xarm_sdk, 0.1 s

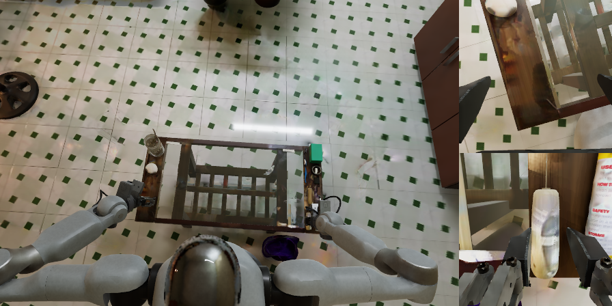R 267 -428 19, 18 0 -98, -3 -100 0, 34. L 332 327 173, 40 -12 -91, -29 -96 -1, 98. Camera 44 -40 1473, 36 0 -93, 3 -100 1
right.set_servo_cartesian([266.6, -428.1, 19.1, -179.8, -10.1, -2.0])
right.set_gripper_position(297)
left.set_servo_cartesian([331.9, 326.8, 173.0, -179.6, -24.7, -17.2])
left.set_gripper_position(846)

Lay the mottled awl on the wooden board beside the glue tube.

right.set_servo_cartesian([266.5, -428.5, 19.6, -180.1, -10.0, -1.8])
right.set_gripper_position(293)
left.set_gripper_position(849)
